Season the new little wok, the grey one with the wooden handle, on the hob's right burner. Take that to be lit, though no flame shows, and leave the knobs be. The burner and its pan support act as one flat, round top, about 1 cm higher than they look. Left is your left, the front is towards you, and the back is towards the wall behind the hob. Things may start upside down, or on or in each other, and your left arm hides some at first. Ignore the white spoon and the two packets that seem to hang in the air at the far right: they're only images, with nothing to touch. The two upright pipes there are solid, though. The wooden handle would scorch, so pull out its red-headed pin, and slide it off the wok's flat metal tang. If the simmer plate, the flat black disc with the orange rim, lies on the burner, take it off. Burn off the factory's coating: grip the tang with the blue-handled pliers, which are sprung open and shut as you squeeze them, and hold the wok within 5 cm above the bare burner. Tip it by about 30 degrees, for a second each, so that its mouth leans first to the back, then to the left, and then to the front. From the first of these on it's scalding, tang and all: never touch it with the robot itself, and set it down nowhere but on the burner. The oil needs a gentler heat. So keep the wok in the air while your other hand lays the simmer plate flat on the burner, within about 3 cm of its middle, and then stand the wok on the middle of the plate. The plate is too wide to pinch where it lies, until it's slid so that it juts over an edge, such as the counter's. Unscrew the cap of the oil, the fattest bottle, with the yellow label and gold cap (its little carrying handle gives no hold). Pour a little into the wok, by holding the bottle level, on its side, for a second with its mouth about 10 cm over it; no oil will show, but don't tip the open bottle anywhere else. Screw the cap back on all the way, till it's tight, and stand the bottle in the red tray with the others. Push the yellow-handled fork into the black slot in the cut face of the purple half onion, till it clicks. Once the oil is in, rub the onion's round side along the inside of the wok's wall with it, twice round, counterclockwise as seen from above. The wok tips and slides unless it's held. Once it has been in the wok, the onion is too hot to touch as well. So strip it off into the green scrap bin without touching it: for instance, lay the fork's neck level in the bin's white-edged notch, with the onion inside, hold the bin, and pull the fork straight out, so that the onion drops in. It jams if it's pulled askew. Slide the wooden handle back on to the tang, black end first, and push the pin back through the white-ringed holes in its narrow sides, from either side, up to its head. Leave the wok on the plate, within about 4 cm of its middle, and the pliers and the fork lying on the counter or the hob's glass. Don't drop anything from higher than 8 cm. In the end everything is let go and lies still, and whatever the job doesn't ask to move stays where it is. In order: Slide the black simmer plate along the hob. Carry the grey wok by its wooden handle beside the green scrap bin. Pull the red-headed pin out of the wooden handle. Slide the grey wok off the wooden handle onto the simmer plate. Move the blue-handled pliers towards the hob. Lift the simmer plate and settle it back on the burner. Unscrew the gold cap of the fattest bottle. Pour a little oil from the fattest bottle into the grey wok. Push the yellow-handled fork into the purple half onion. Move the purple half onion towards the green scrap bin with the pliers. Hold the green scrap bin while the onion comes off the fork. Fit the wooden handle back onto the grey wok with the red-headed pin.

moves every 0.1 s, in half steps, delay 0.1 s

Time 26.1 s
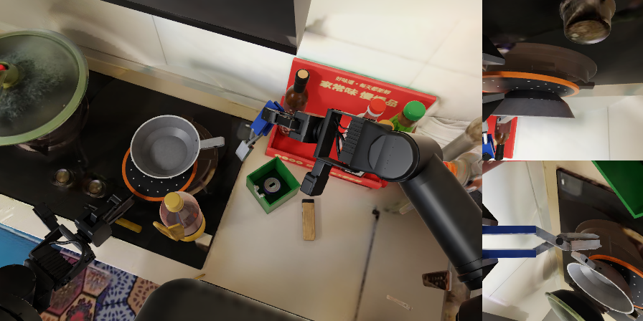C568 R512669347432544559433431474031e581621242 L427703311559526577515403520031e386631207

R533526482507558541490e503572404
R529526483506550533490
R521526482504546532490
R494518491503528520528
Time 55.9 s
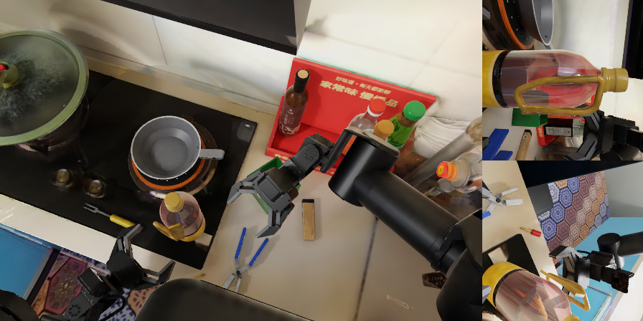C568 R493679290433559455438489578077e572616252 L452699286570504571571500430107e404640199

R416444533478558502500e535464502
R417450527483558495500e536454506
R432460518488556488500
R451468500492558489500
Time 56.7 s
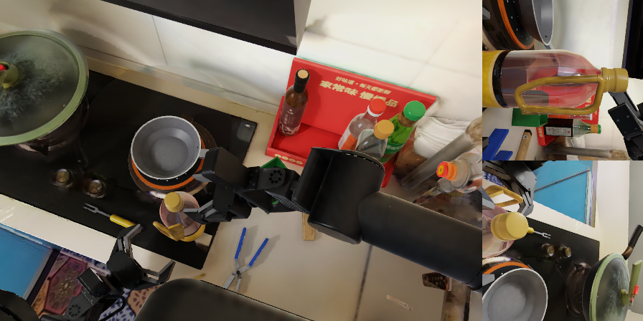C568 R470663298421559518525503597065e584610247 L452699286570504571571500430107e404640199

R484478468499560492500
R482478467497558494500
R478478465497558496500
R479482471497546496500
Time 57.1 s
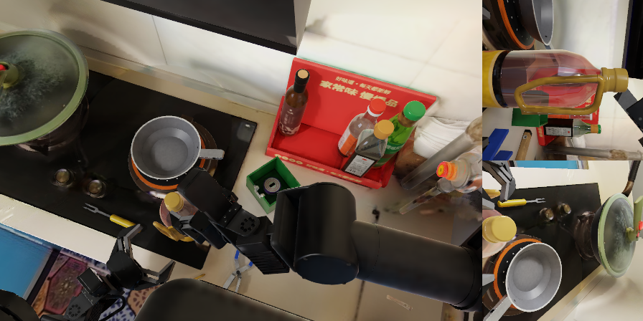C568 R469659295442563551566499575065e582616245 L452699286570504571571500430107e404640199

R479488471496534499500e456532504
R487494486496518501500e477510506
R492504489
R500504498
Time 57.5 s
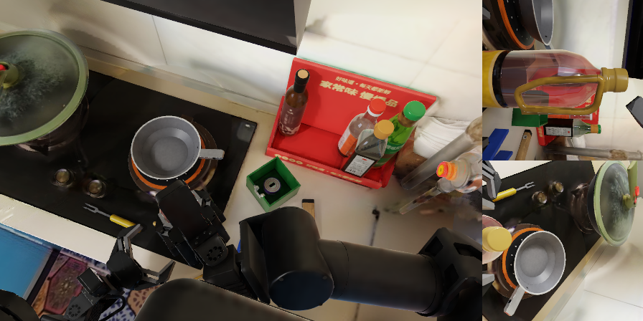C568 R466656291455564562580499560065e574623245 L452699286570504571571500430107e404640199

R500504498
R500504498
R500504498
R500504498
R500504498
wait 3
R493512507 L520502519
R485522517 L537502538
R479528522 L554500555e500518535
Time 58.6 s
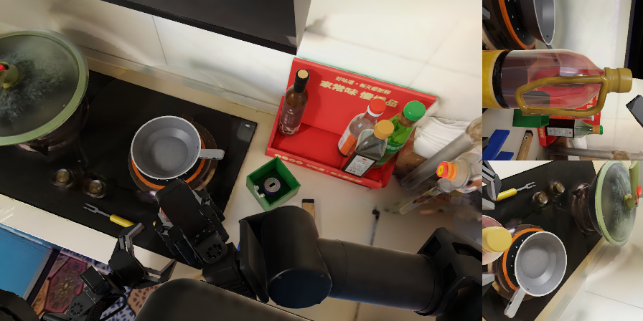C568 R465658292454565561580500560065e574623246 L454699288570505571572500430107e404640200

R479528522 L559500559e497518543
R481528520 L556500551
R483524519 L546498545
R490514510500500500460 L525498528500500500460
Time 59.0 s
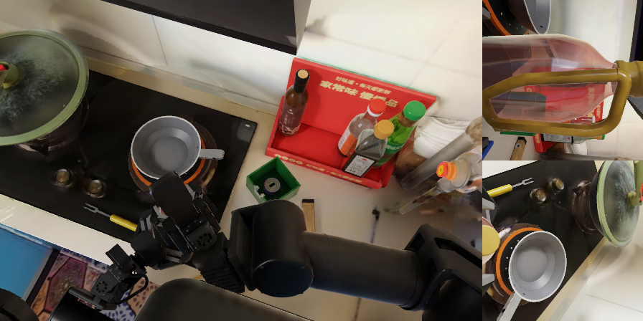C568 R462663297454565561580500560065e570624247 L464700298570504572572500430107e405644207

R496504503502500500460 L512496510500500500460e494502511
R498500498500500500460 L502500502500500500460e491498508
R498500498500500500465 L502502500500502500460
R500500500500500500467 L502500500500502500460
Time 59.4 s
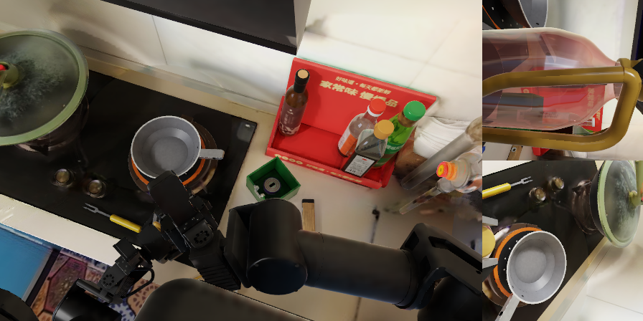C568 R461664298454565561580500560034e569624247 L466699300569504572572500430082e405644209

R500500500500500500467 L502500500500502500460
R500500500500500500467
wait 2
R498500498500482500490 L504500497500516500490
R497498496500464500490 L505500495500530500490
R500498498502452498490 L507502495500538502490
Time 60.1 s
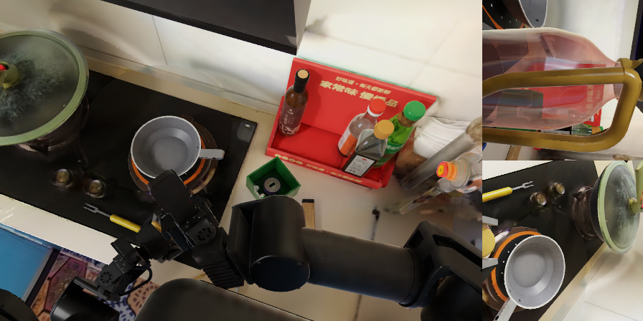C568 R460664297449564557575501566034e570622248 L467699300575504567567499425082e404644211

R500496498502446498490 L507502495500540502490
R502496498502444498490e526424534 L507502495502542502490
R504496499502446498490e518424531 L508502497502542502490
R505494503504446497490 L506502497500540502490
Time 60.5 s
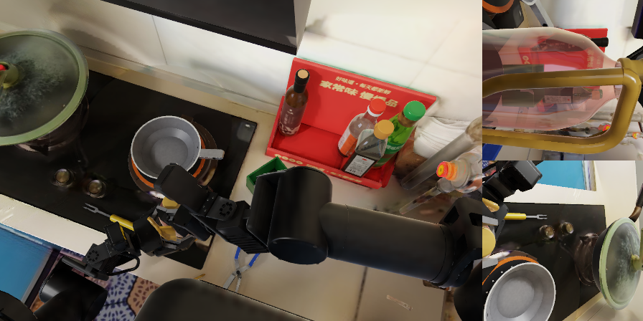C568 R459664296431565533543501590034e575611253 L468699298591503542542500409082e399644222

R503494504502446500490 L504502499500540502490
R501494504502444500490 L502502500500540502490
R503496504504444499490 L504502499500540502490
R501496504504456499490 L502500500500534500490
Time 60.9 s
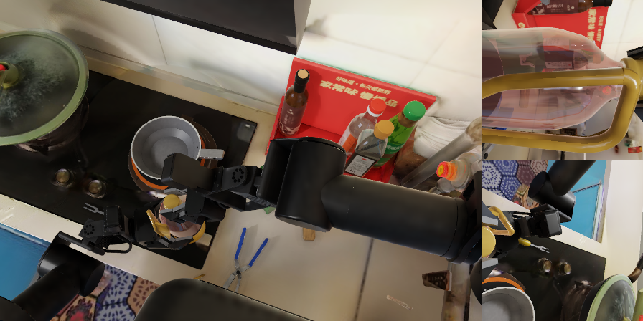C568 R460663294423564502503501600034e575601258 L468699296599504514514500401082e399645233

R501498506502468498490 L502500502500530500490
R501482504502484498490 L503500504500516500490
R501466506 L503500508
R498450502 L502488502
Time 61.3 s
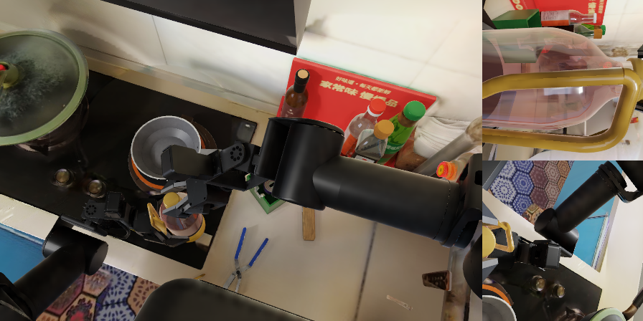C568 R460661295425565488484500599034e571597261 L468699295600504496496500400082e401646241

R498448502 L502474502
R498448500 L500464500
R498448500 L498462502
R500452502 L498462502
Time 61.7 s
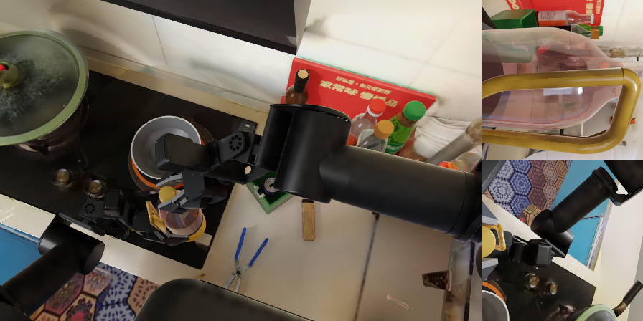C568 R459652295425565488484500599034e572592261 L469695295600504497497499400082e396643239

R500456502 L498464502
R500474502 L498476502
R500488500 L498488502
L499494504
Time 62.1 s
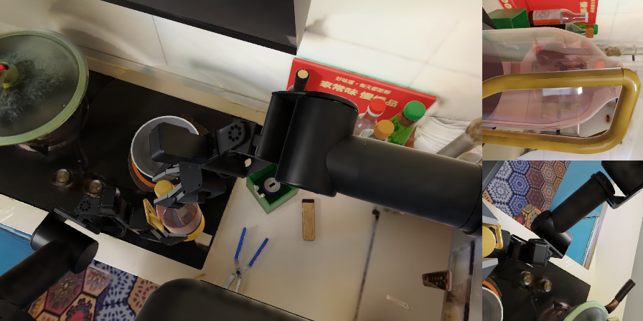C568 R459646295425565488484500599034e573588262 L469691295600505496496499400082e392641238

L499492506
L499492508
L501492508
L501492508
L501492506
L499492506
L499494506
L499494506
L499494506
L501492508
L501492508
L501494506
L501494506
R520482509 L501494506
R541462515 L501494504
R549454522 L504480510502480498490
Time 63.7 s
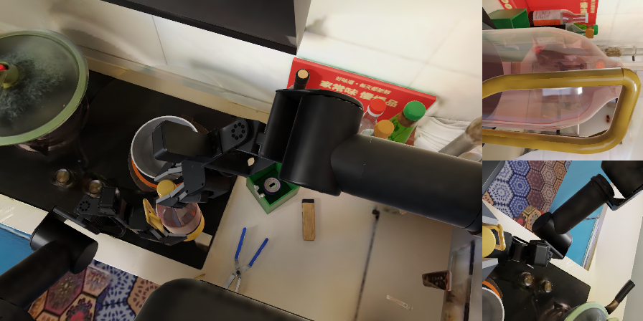C568 R462643295425565487484500599034e575587261 L468691295600505496496499400082e391640237

R544456519 L506468513502462498490
R524474510 L501462506491458495490
R507490505 L497462509480458491490
L493466517465474488490
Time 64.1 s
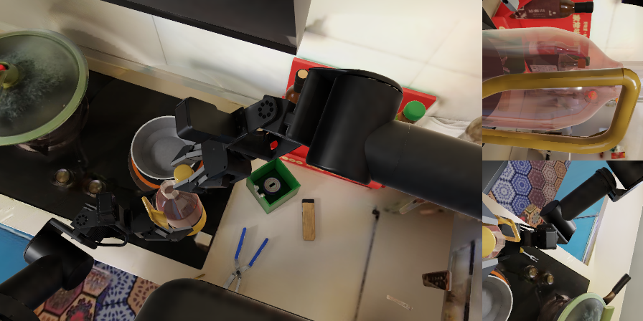C568 R469636299425565489484499599034e580583259 L469685299597502523523495403082e386637230

L492474522453492486490
L490478526451500484490
L494478523453502484490
L497486515451502484490
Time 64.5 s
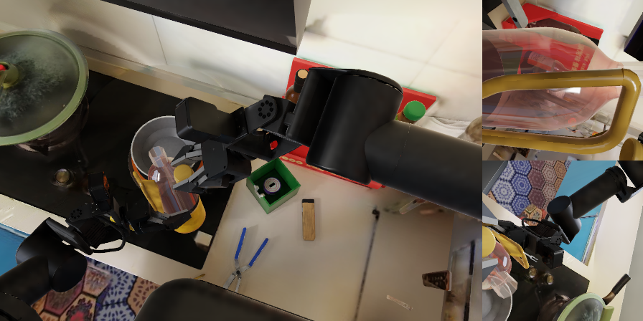C568 R469636299425565488484499599034e580583259 L467680304595501531529460413082e380631228

L497486509451502484490
L500488500450502482490
L503490495452502482490
L505490493453502484490
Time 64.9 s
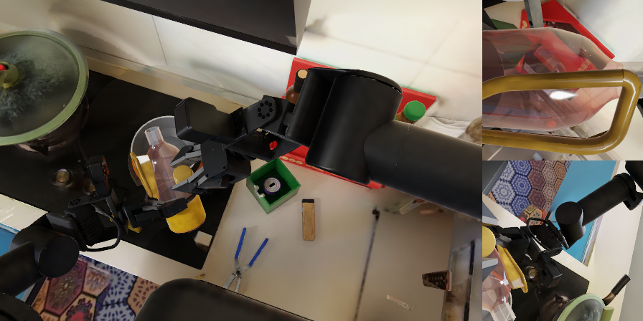C568 R469636298425565488484500599034e580583259 L467679306595501530522428434082e376627232

L503488493451502484490
L501484496450502482490
L502482498450502482490e494490509
L502480500451502484490e494490509
